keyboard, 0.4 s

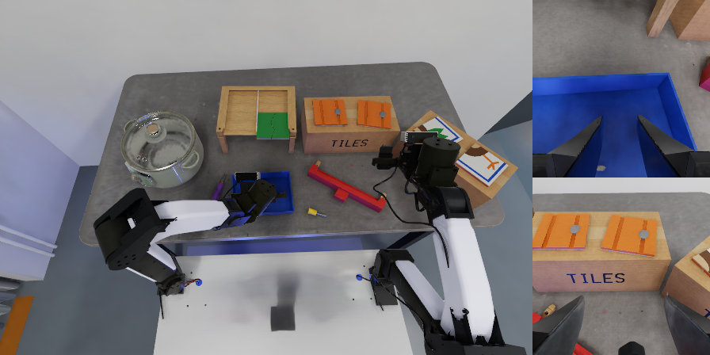R 325 602 405, 2 53 85, 100 0 -2, 61. L -22 789 390, 23 65 72, 97 -22 -11, 26. Camera 862, -2 88 47, 100 2 0

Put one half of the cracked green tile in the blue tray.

L> d5 r21 w45 i5 q13 l28
